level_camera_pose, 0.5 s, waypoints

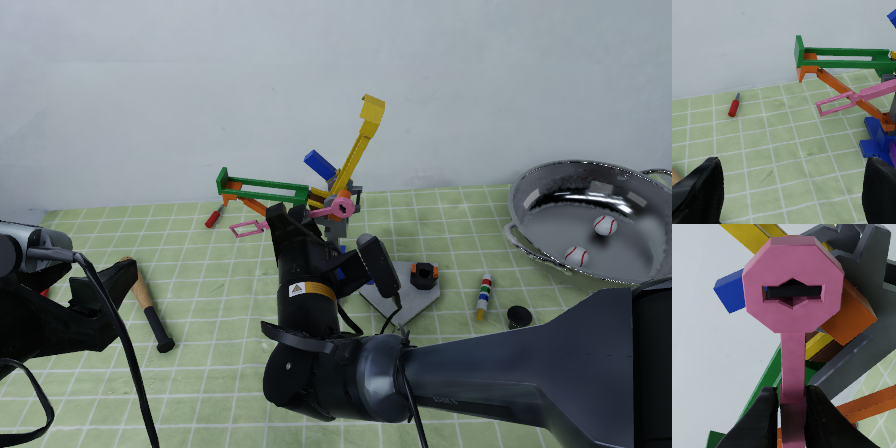R -66 360 374, -13 12 98, 32 95 -7, 10. L -229 266 227, 18 40 90, 98 4 -21, 59. Camera 547, -5 70 71, 100 7 0
R484590344487512598532595493010 L443566307518540590598504479059

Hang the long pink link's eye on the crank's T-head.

R483590344487512598532594493000 L443566307518540590598504479061
